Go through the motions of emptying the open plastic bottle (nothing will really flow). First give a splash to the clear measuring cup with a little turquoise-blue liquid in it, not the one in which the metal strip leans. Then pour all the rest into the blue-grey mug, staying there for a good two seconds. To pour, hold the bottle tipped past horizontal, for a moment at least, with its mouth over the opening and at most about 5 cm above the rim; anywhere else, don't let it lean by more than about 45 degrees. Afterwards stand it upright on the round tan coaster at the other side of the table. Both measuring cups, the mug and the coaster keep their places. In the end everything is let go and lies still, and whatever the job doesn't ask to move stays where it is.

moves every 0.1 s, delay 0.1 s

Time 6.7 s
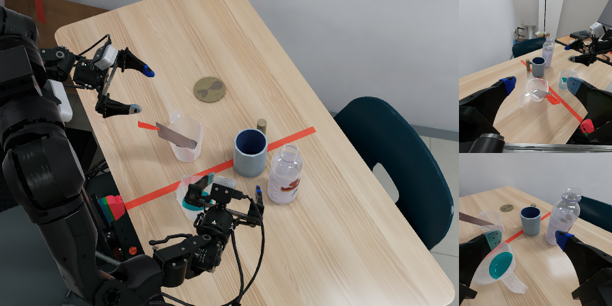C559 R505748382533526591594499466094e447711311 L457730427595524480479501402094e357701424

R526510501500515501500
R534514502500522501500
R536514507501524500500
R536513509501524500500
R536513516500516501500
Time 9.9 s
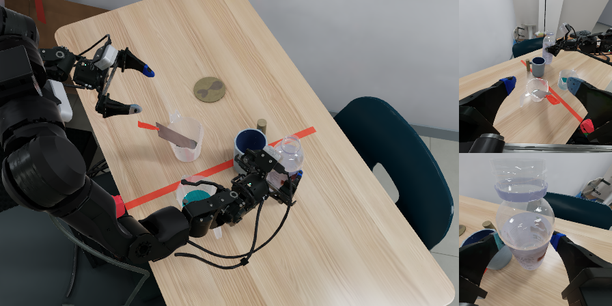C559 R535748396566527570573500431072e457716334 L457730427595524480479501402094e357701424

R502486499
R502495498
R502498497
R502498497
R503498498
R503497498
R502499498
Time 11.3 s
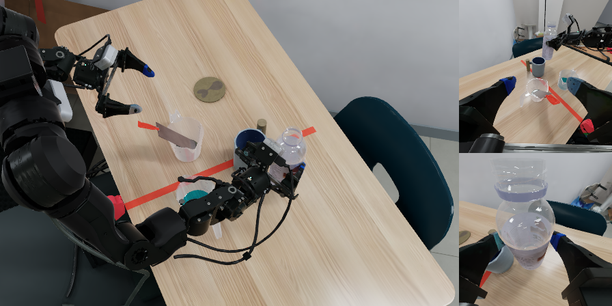C559 R533743393567527569572499430072e452715325 L457730427595524480479501402094e357701424

R469482469496500499490
R461480461495500499490
R457480460495500498490
R453486459493500498490
R451492460492500498490
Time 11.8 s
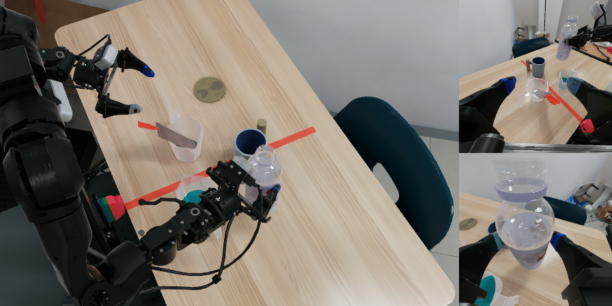C559 R515736374569532565570492429072e438709308 L457730427595524480479501402094e357701424

R449502463490500498490
R449510465487500498490
R451524473483500498490
R456532480480500497490e471486497
R465537494477500497490e480504507
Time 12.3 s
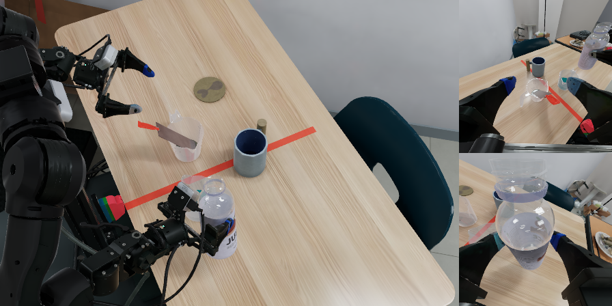C559 R491745357572546551568464436072e422698297 L457730427595524480479501402094e357701424

R472541504475501498490
R486534508475500497490
R495529507474500496490
R501521499473500495490
R501516495473500496490
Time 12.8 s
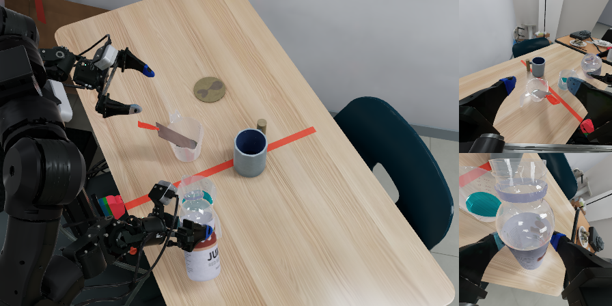C559 R486760357576560524564434461072e419705304 L457730427595524480479501402094e357701424

R502507494472500495490
R502501497472500495490
R502494502472500495490
R502488506473500495490
R502486511473500496490
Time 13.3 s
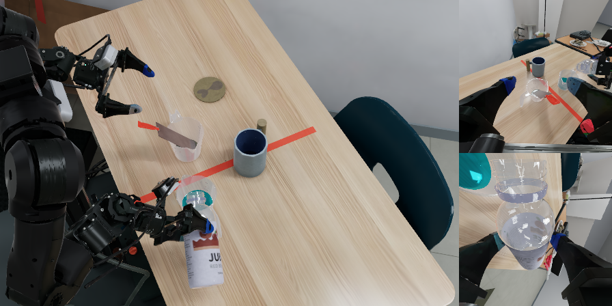C559 R487759355581558495558419496072e421713312 L457730427595524480479501402094e357701424

R502485513472499496490
R502485513476499495490
R501487511480500496490e493510528
R500491507486500497490e490506522
R499494503492501499490
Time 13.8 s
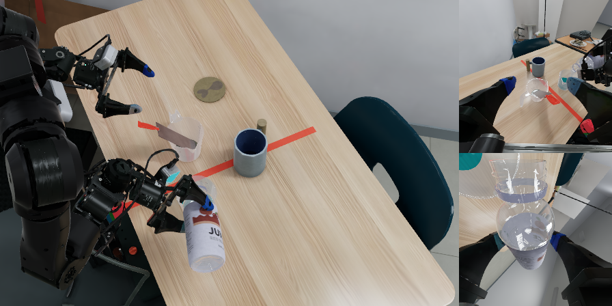C559 R487752361584548474554421528072e421719324 L457730427595524480479501402094e357701424

R500496498495501499490
R501497499
R502498500
R501498500
R501497500
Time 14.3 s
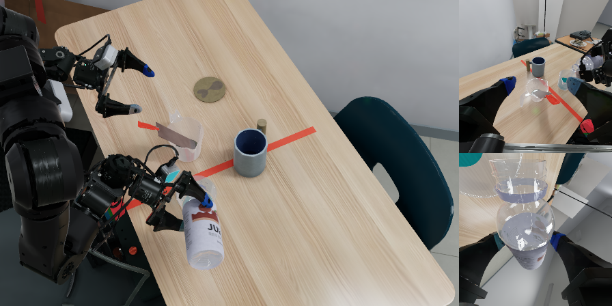C559 R487752360584547473554421530072e420720326 L457730427595524480479501402094e357701424

R501498500
hold
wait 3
R500503499503499500490
R500505499506499501490
R499511494515500503490
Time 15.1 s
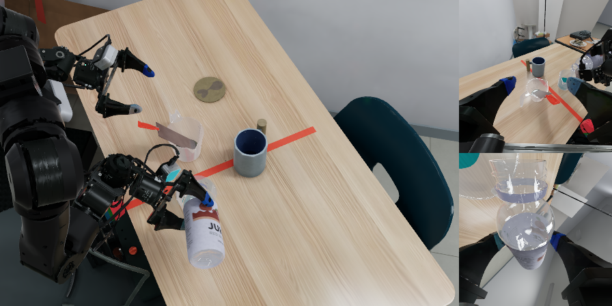C559 R488753361584549477554419524072e420718323 L457730427595524480479501402094e357701424

R498514490522501504490
R497514487526500504490
R497514488528500504490
R497512490528500505490e490482475
R497509494528500505490e491483479
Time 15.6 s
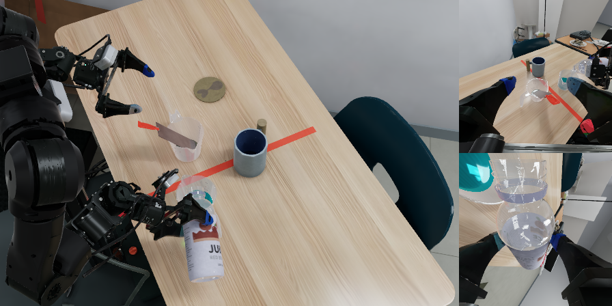C559 R486761357579561505561422484072e417712312 L457730427595524480479501402094e357701424

R498502499529501504490
R498497504529501504490
R498487508529500504490
R498480508528500504490
R507461513521499502490
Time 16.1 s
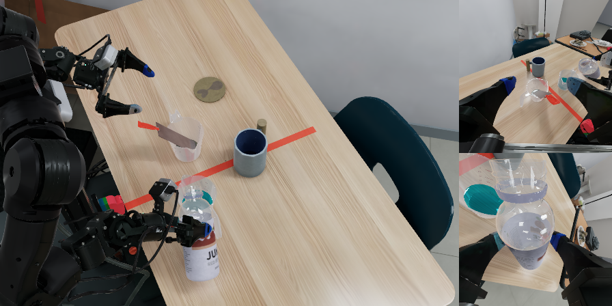C559 R485758360574558534567443451072e416707306 L457730427595524480479501402094e357701424

R514446517515497500490
R527443529511494497490
R535451535506493497490
R544462541504492496490
R548471544504490495490
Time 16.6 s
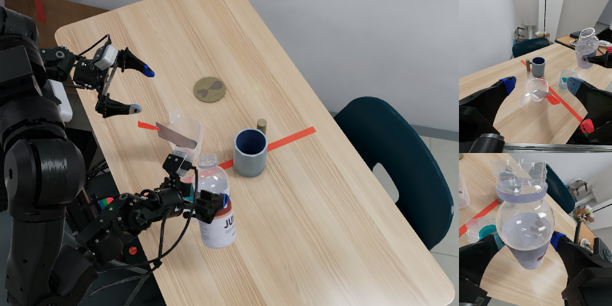C559 R501735376570551549571450451072e430710309 L457730427595524480479501402094e357701424

R548490545502490497490
R548503544501491497490
R544520541500491497490
R541533536498492497490
R530543521490495495490
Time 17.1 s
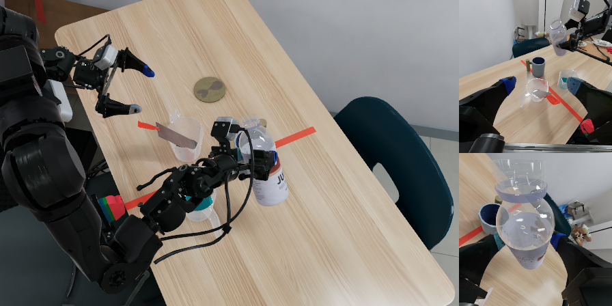C559 R523740394565547559574445462072e449717323 L457730427595524480479501402094e357701424

R521543510484497491490
R512534501480498488490
R507525495477499486490
R504512494476500485490
R503503497476499485490
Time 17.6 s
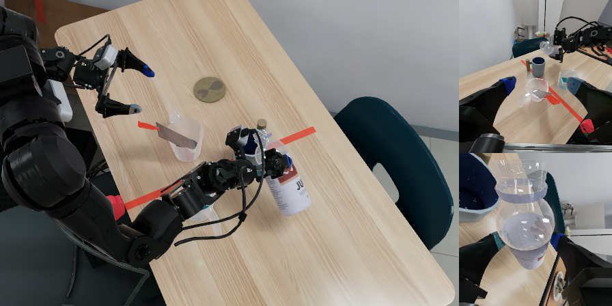C559 R530756393576553537558419495072e456716333 L457730427595524480479501402094e357701424

R501493502477499484490
R499488504477499484490
R495487508477498485490
R494485511478498486490
R495488512485499490490
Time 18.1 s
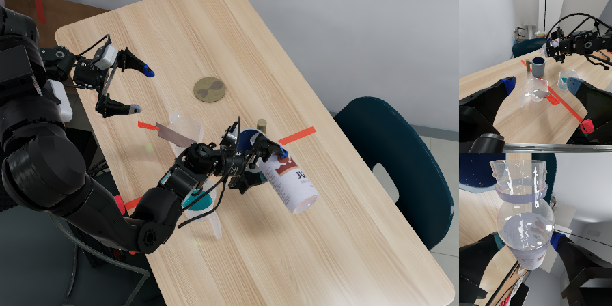C559 R529750395589542518535412531072e458716337 L457730427595524480479501402094e357701424

R496492509491499493490
R498495503493499495490
R499496501494500497490
R499495502495500497490
R499495503496499497490
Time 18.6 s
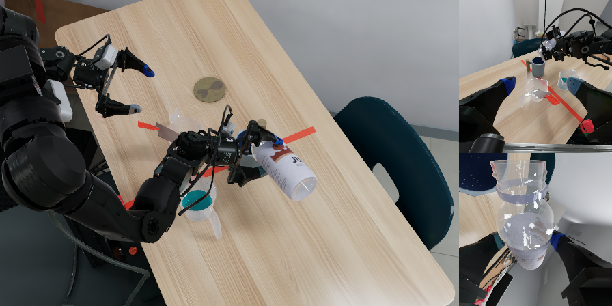C559 R528747396592537513529414542072e458716341 L457730427595524480479501402094e357701424

R499496502495499497490
R499495502495500497490
R499495503495500497490
R499495503495499496490
R499495502495499496490
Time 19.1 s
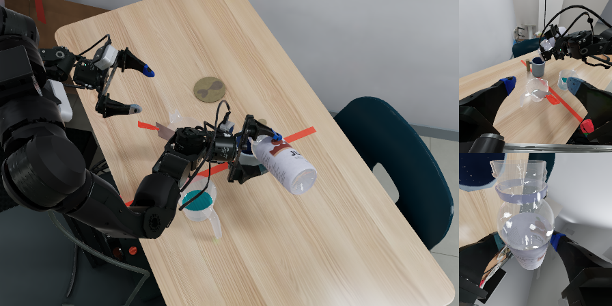C559 R528745397594533510524417550072e459716342 L457730427595524480479501402094e357701424

R498496502495500497490
R498496503496500497490
R499496503497499497490
R499498502497499498490
hold
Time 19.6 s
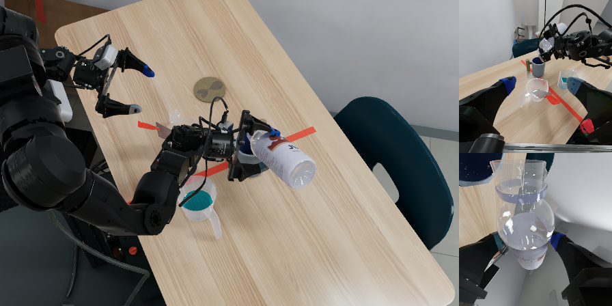C559 R527743398595529508520419555072e459716343 L457730427595524480479501402094e357701424

hold
hold
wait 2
R501502499503500502490 L500500500500500500474
R501505498506500504490 L500500500500500500474
R502512496514501509490 L500500500500500500486
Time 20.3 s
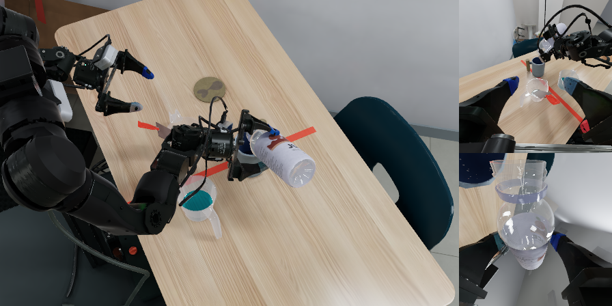C559 R527744399594531511521418553072e459716342 L457730427595524480479501402070e357701425

R503517493520501512490
R504520489523501515490 Le500497507
R505519488525501516490 Le499496507
R505515489526501516490
R504513492526501516490
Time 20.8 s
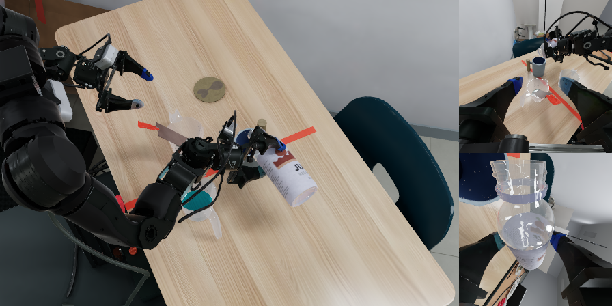C559 R529753396584547527544412517072e457716337 L457730427595524480479502402069e357700426

R502508496526501516490
R500505499526501515490
R498495501526502515490
R496486503526502516490
R496476506526500516490 L501493500
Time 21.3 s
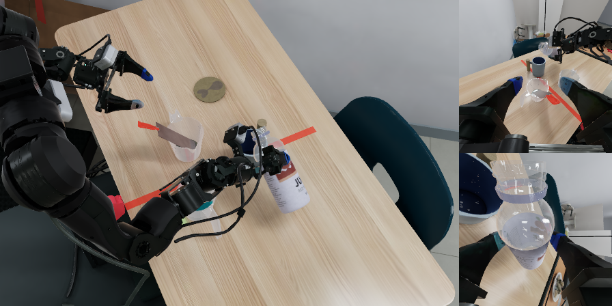C559 R527754397569552550568430479072e455717332 L457730427595524480479501402069e357699427

R495472506526500515490 L501487500
R489459505524499514490 L508472500501505500500
R482450505521497515490 L514462500501510500500
R472449510520494514490 L522456498503517498500e521492548
R464454514520492513490 L527458497503520499500e532488558
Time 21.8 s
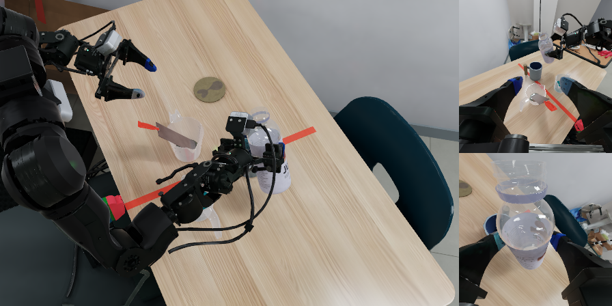C559 R520734401553545572585465460072e451718328 L462717426592524468468498405069e362697436

R454469519519490513490 L531464497504520500500
R451477522519490513490 L534469496504520500500
R455488523517491512490e486503495 L532480494503515500500
R462495521515493509490e489501494 L531486493503511500500
R473501514510495506490 L522493491501506499500e530510507
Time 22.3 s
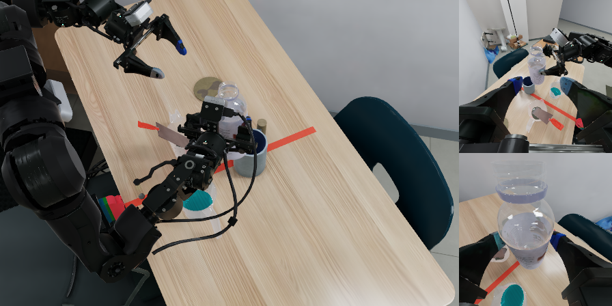C559 R499725412532530590595494469072e445719327 L477703422578527443441500419069e380694456

R482502509506497505490 L515495494
R492499504504499503490 L506500497
R496498502503499502490 L503499500
R498499501
R499498500
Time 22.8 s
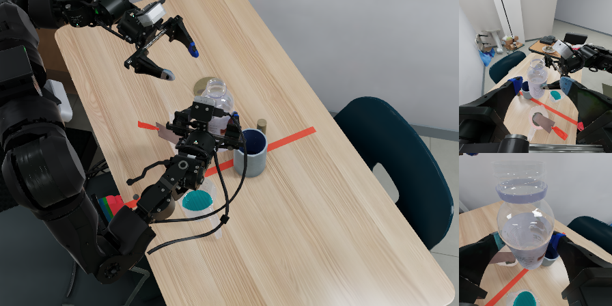C559 R495726414528528592596498471072e443720327 L480702420577526441439500421069e387697457

R498498500
R498498500
hold
hold
hold
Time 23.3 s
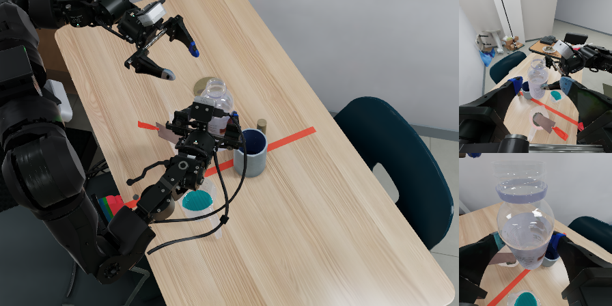C559 R495726414528527592596499471072e443720327 L481702420577526442439501420069e388698457

hold
L507502496
L515504492
L524506485
L531508481
L529508480
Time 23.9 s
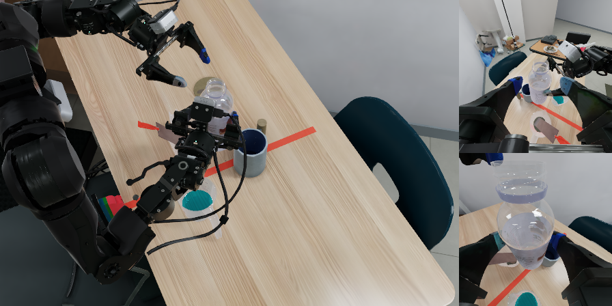C559 R495726414528527592596500471072e443720327 L491706414577526442439501420069e397704454

L526507482
L518505488
L511504492
L505502498e505497502
Le502496504
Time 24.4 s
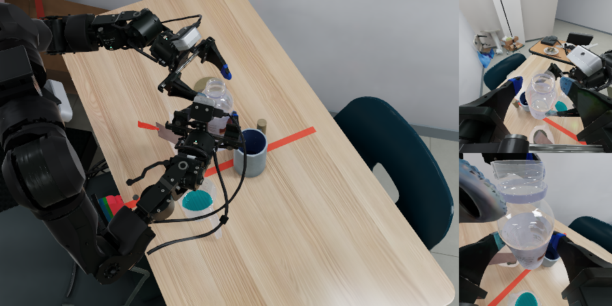C559 R494726414528527592596499471072e443720327 L498708409577526442439501420069e406708450

hold
hold
hold
L500499501499500501460
L500500501500500501460
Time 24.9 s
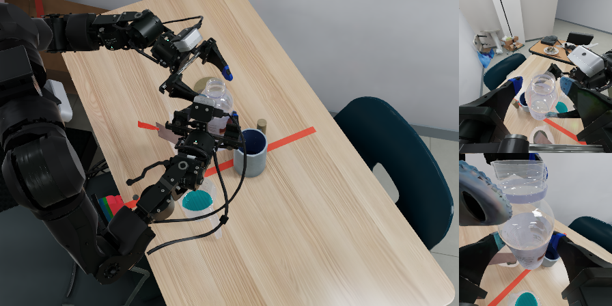C559 R494726414528527592596499471072e443720327 L498708409577526441439501421055e406707451

L500500501500500500460
L500501501501499500462
L500501501501499500463
L501501502501499500462
hold
